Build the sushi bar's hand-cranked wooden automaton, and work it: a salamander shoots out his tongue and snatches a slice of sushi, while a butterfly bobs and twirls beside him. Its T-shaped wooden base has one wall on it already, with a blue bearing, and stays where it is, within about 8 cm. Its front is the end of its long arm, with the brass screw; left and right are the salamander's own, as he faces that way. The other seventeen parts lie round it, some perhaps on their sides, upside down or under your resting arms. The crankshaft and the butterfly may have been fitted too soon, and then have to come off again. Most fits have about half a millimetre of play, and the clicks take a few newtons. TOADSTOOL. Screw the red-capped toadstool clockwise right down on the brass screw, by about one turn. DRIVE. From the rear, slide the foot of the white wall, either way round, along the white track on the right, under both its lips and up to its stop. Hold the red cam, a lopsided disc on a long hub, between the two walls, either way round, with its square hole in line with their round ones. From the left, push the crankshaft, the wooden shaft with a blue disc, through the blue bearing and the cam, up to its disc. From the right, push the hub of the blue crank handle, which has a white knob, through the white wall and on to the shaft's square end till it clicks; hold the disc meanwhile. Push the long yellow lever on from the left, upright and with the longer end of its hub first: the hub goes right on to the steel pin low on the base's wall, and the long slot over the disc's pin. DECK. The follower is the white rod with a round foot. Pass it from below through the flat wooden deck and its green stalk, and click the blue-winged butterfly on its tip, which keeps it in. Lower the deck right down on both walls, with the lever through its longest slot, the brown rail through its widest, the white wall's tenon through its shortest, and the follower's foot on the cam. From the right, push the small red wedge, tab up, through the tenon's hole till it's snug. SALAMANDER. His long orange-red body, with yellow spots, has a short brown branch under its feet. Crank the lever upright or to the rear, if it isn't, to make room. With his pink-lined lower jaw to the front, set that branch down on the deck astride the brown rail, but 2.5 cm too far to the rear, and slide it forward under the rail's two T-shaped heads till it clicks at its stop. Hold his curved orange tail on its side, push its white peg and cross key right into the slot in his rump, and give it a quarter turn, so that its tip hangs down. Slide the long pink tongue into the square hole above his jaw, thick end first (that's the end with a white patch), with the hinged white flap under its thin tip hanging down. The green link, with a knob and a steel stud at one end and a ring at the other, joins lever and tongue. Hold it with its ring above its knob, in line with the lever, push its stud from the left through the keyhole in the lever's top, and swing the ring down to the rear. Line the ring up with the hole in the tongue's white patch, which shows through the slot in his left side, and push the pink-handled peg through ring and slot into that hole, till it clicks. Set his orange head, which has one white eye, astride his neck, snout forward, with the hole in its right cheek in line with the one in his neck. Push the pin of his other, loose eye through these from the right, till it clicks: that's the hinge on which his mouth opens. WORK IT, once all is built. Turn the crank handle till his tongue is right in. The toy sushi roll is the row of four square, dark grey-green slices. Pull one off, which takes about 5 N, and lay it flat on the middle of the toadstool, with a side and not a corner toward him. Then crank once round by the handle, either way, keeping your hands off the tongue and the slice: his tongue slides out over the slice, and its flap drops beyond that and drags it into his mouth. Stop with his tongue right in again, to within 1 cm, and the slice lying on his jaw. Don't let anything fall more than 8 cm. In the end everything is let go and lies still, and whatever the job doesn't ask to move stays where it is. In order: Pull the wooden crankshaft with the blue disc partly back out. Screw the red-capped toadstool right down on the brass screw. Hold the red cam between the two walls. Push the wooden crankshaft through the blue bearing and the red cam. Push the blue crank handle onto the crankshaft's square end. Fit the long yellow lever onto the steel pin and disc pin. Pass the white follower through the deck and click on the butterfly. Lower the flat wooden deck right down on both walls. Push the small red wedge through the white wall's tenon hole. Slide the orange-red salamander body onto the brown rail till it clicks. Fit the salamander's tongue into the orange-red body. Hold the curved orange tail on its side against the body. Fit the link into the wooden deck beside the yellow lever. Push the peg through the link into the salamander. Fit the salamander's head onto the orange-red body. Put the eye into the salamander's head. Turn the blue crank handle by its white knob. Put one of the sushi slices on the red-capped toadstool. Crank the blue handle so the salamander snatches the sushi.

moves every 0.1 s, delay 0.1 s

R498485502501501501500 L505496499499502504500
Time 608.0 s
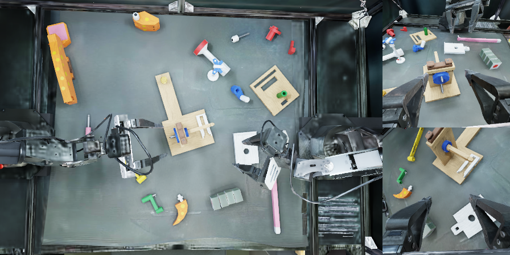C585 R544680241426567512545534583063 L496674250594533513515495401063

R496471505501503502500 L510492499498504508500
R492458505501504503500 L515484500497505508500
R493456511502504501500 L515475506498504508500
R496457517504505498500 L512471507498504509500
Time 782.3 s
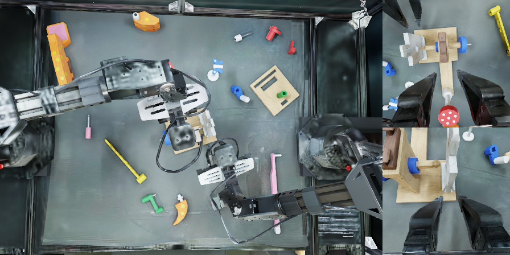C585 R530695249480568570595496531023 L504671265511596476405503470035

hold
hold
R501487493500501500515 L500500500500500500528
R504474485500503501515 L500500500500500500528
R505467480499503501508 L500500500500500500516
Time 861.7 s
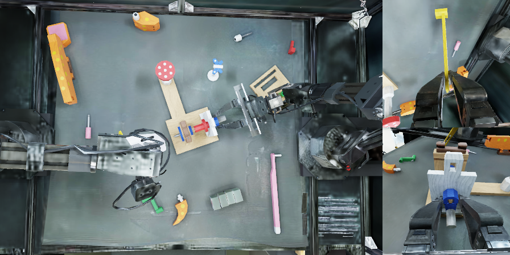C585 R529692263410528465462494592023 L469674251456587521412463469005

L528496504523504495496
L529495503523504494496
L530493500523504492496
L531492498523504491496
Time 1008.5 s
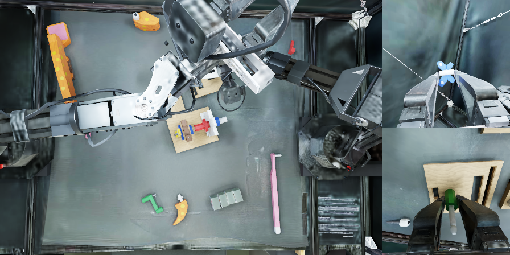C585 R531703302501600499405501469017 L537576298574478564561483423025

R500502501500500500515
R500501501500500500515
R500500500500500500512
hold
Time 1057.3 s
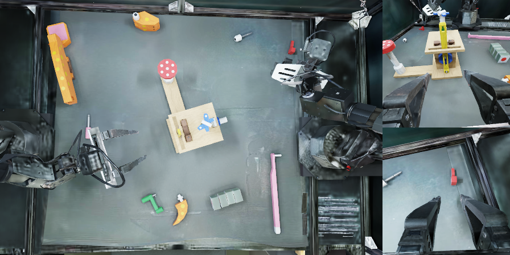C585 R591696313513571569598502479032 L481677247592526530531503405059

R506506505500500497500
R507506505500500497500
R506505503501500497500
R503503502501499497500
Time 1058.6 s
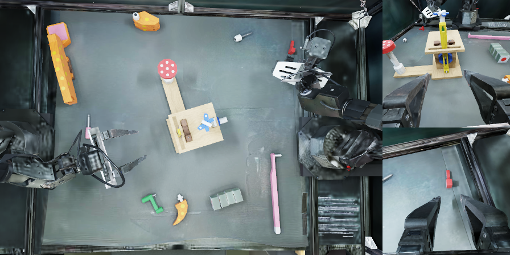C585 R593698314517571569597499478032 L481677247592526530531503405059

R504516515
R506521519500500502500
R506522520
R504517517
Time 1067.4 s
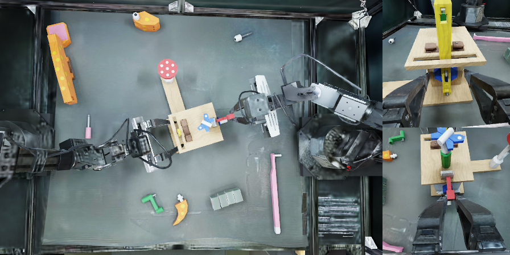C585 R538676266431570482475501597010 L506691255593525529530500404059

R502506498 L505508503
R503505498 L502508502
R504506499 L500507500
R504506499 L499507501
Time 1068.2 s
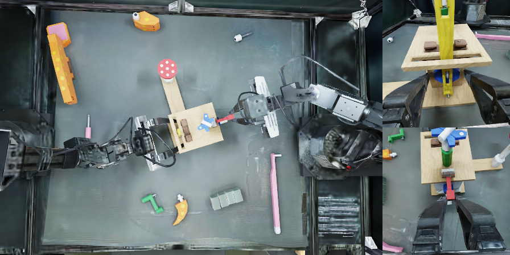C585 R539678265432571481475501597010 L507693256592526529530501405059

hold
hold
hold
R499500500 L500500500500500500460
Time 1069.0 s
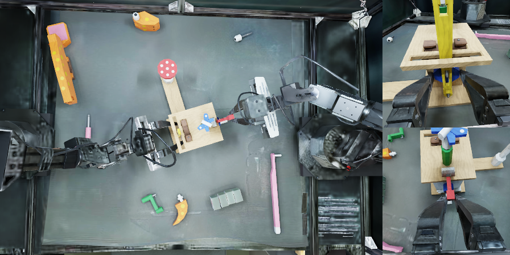C585 R539678265432571482475501597010 L507693256592526529529501404043

R498499500 L500500500500500500460
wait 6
R498499499
R497499499
R496499499
R496500499
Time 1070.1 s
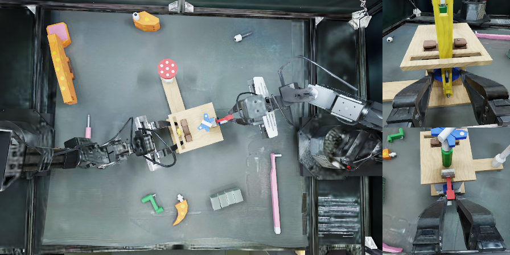C585 R538678265432571481475501597010 L507693256592526529529501404043

R497500499
R497500499
R497500499
hold
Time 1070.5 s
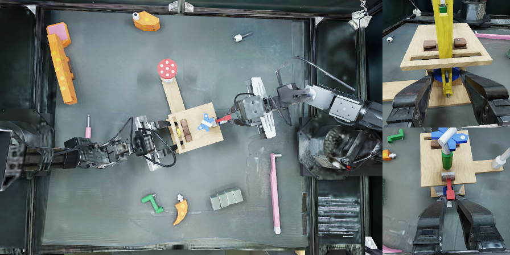C585 R536678265432571481474501597010 L507693256592526529529501404043

hold
hold
hold
R498500499
R496500498499500499490
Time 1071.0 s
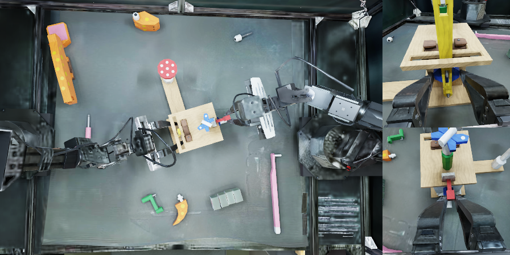C585 R536678265432571482475501597010 L507693256592526529530501404043

R494500499
R494500498
R494501498
R494501498
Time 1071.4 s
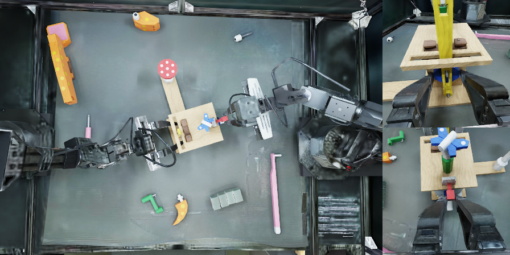C585 R534678264433571481475502597010 L507693256592526529530501404043

R494501499
R494501499
R495500498499500500490 L501500501
R496499497
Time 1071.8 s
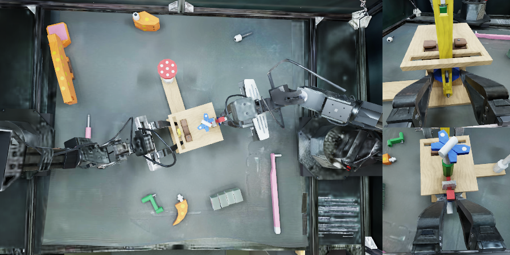C585 R532678264433571481475502597010 L507693256592526529530500404043

R495498496498500501490 L502500501
R495498495 L503499501
R495497495 L503499500
R494497494 L503499501
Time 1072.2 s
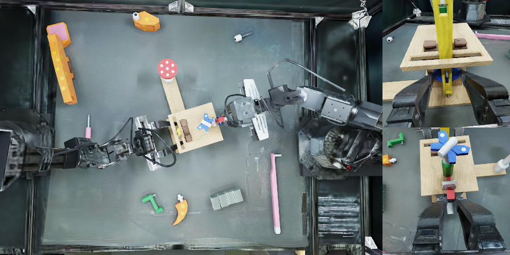C585 R532678264433571481475503597010 L507693256592526529530500404043

R494497495 L503500501
R495498494 L503500502
R494498494 L503500502
R494497495 L503500502
R494498494 L503500501
R494497495 L503500501
R495497494 L503500502
R494498494 L503500501
R494498494 L503500501
R495498495 L503500501
R494497494 L503499501
R495497494 L503500501
R495497494 L503500501
R497499497 L501500501
R500500500500500500490 L499500500
R500500500500500500516 L499500499500500500515
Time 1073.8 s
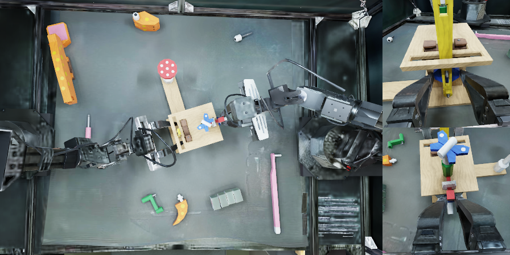C585 R532678264433571481476503597010 L507693256592526529530500404043

R499500500500500500516 L500499500500500500515
R499500500500500500512 L500499500500500500513
hold
hold
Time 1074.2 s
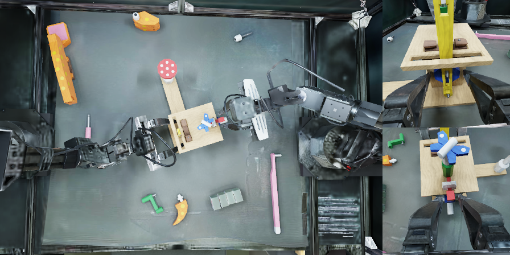C585 R532678264433571481475503597025 L507693256592526529530500405057

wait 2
R507493501 L491497497
R512488503 L485495495
R514485504 L481494493
R510489506 L485497492
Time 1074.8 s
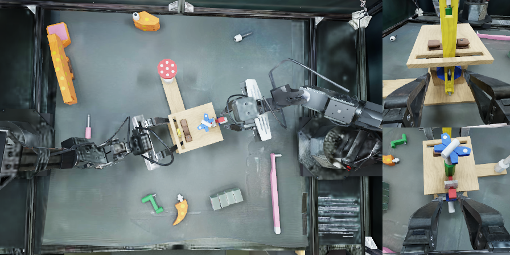C585 R534675263433571480475504597025 L504692256592526530531500405057

R510492505 L486498493
R509493505 L487498493
R509492506 L487498494
R508492506 L488498493
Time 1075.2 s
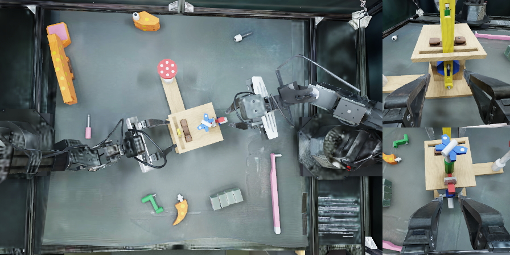C585 R537673264433571480474504597025 L501691255592526530531500405057

R508493504 L488499494
R508493505 L487499494
R508493505 L488499494
R506495505 L491499494
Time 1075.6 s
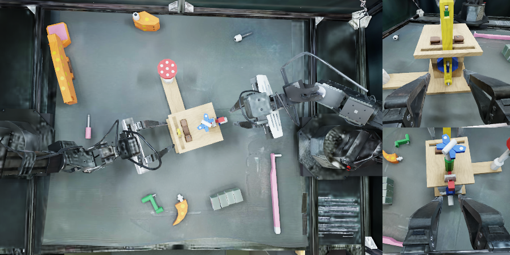C585 R539671265433571479474504597025 L498690254592526530531499405057

R503496504 L494501496
R502498503 L495501497
R502498504 L495501497
R502498503 L495501497
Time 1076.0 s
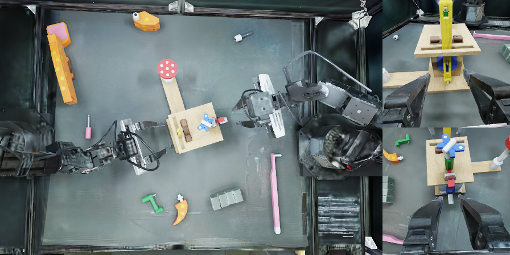C585 R539671265433571479474504597025 L498689254592526530531499405057

R501498503 L495501497
R501499503 L497501497
R500499502 L499501497
hold
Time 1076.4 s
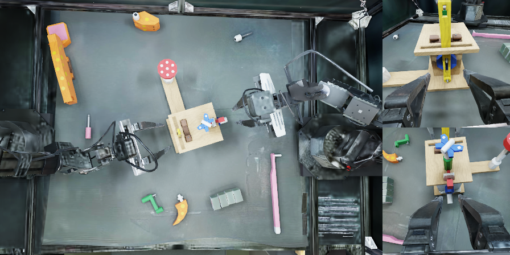C585 R540670265433571480475503597025 L497690253592526529530500405057

hold
hold
hold
L492500498503504506489
L485500495506507511489
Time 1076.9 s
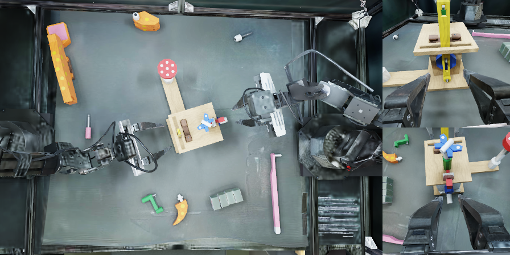C585 R540670266432571480475503597025 L496690252592527528529502404053

L486501497508509514493
L491504500509510516500
L494505504509511516500
L494504508509511516500
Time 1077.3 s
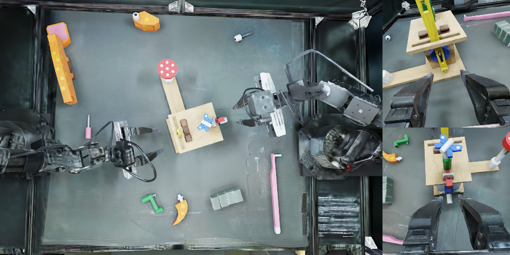C585 R540670266432571480475503597025 L492691250589542519513517402046

L494503508510511515500
L495501509510511514500
L496498509510512513500
L496496511511512512500
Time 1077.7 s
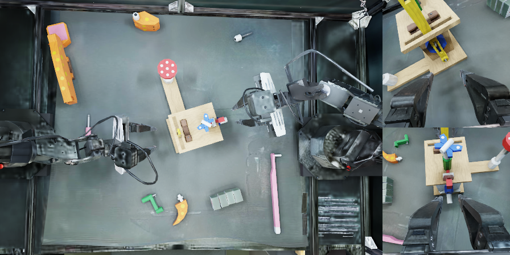C585 R540670266432571480475503597025 L488692252582557511492531405046

L494495513511511512500
L494494514511511512500
L492494516511511512500
L490494518511511512500
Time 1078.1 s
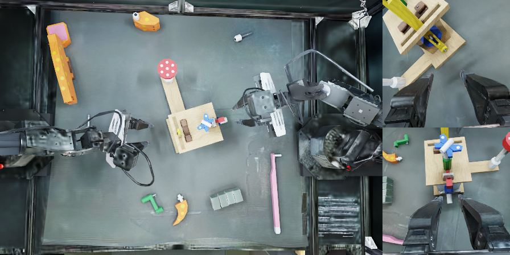C585 R540670266432571480475503597025 L484692255573568507470541414046

L488493520511511512500
L487492521511511512500
L484492523511510513500
L482491524511510513500
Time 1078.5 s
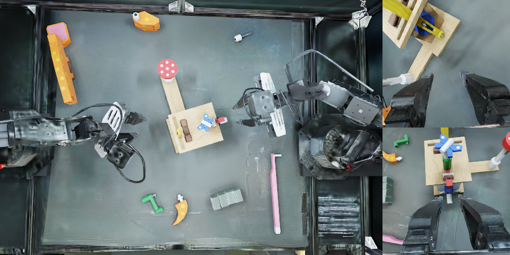C585 R540670266432571480475503597025 L477691261562578506449546427046

L479490525511510513500
L478490526511509514500
L475489527511508514500
L472489528511509515500
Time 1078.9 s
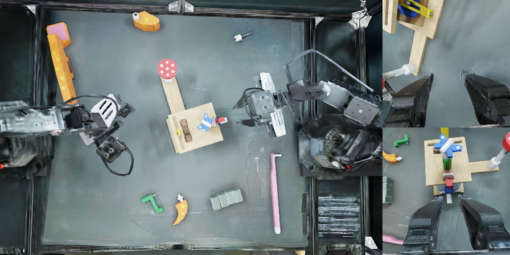C585 R540670266432571480475503597025 L467689268548587510431545443046

L471488528510508515500
L469488528509507516500
L479490520506503511500
L478489519505503510500
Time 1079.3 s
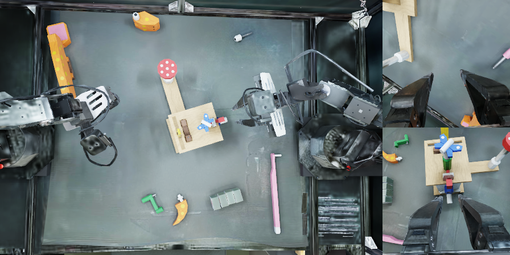C585 R540670266432571480475503597025 L456686275533593515418537457046

L474487521506504512500
L476489520505503511500
L474488520504502511500
L471487520504502513500
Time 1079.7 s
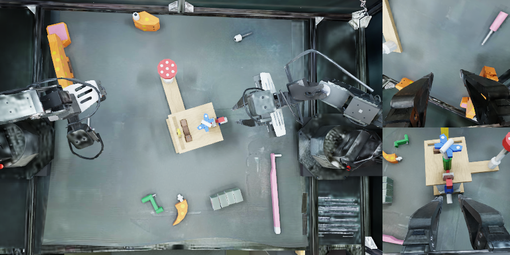C585 R540670266432571480475503597025 L447684280522596519410527466046

L472488519504501512500
L470487518504501512500
L467486517503502513500
L467485517503501513500
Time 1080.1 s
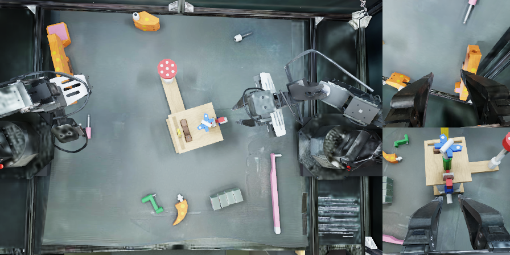C585 R540670266432571480475503597025 L435680285507597523405514472046

L467492517502500513500
L469499516502500513500
L472502515501500511500
L481510510500499507500
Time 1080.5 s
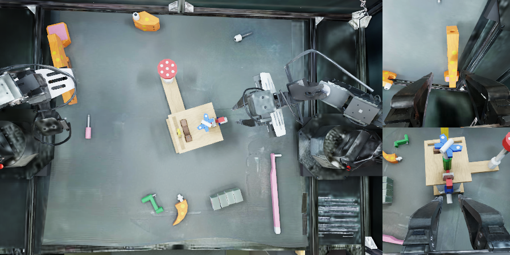C585 R540670266432571480475503597025 L425678290495596526403502476046

L489515507499498504500
L493517506499498503500
L495516505499498502500
L496514504499498502500
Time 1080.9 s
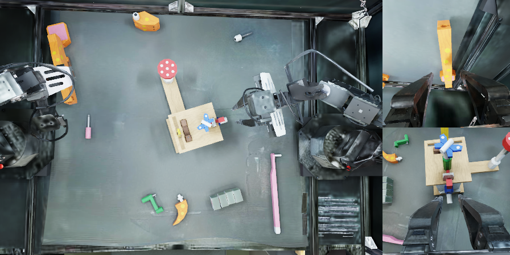C585 R540670266432571480475503597025 L423683292494596527403500476046

L496513503498498502500
L495512503498498502500
L495512503498497502500
L496511503499498502500
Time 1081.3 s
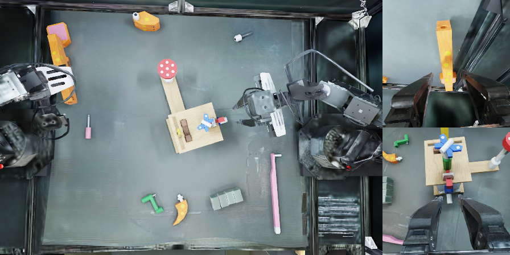C585 R540670266432571480475503597025 L422686292494596527403501476046

L495510502498498503500
L496506502498498502500
L496504502498497502500
L496504501499497502500
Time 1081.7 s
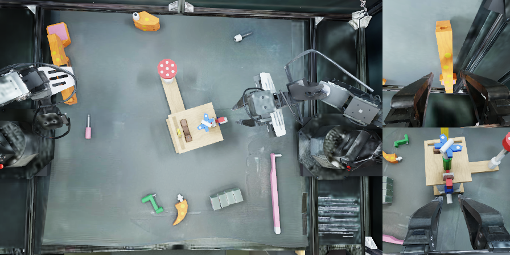C585 R540670266432571480475503597025 L422687293494596527403500476046

L496504501499497502500
L497504500498498502500
L497503501
hold
